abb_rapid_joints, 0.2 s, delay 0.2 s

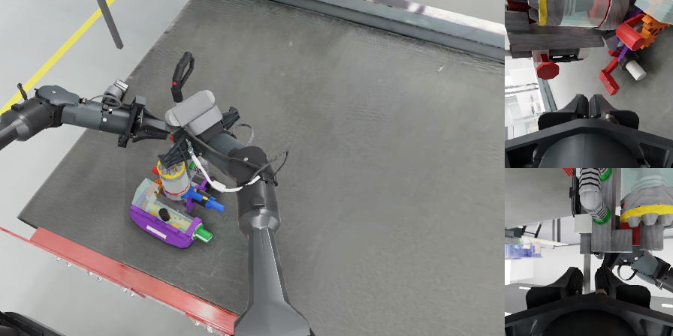R joints 27 117 -100 70 37 -81, 470 74 211, 44 83 -36, -88 47 1, 13. L joints 11 122 -91 -69 61 15, 500 152 107, 38 -78 -49, -22 44 -87, 0. Camera 131 -195 760, 46 17 -87, 35 -94 0
T_ROB_R: MoveAbsJ [26.7,117.2,-100.1,70.4,36.7,-80.7], vmax, fine, tool0;
T_ROB_R: g_MoveTo 13.4;
T_ROB_L: MoveAbsJ [10.5,121.9,-91.1,-69.4,61.1,15.4], vmax, fine, tool0;
T_ROB_L: g_MoveTo 0.0;

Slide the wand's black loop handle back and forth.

T_ROB_R: MoveAbsJ [28.0,114.0,-96.8,71.7,34.8,-85.7], vmax, fine, tool0;
T_ROB_R: g_MoveTo 13.3;
